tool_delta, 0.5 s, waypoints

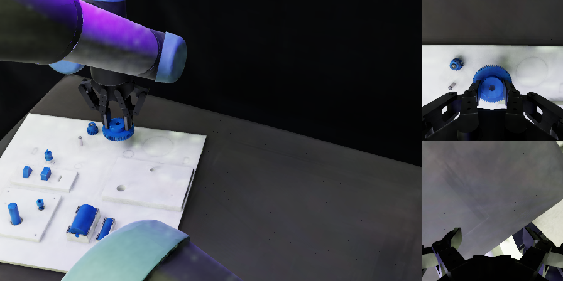R 316 601 571, -1 100 -1, 47 0 -88, 85. L -183 841 1032, 0 100 0, 98 0 -19, 31. Camera 911, 0 66 76, 100 0 0

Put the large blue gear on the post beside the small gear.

R500500500 L484424511500500500469
